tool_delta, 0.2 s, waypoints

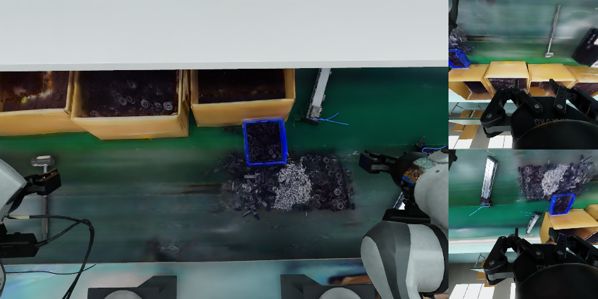R 351 737 153, 3 90 44, -100 1 6, 80. L -392 714 109, -2 91 42, -100 0 -4, 79. Camera 1059, 0 98 22, 100 0 0

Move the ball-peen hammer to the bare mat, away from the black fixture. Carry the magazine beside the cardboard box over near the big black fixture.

R499507533501501503495 L507517526500503500494
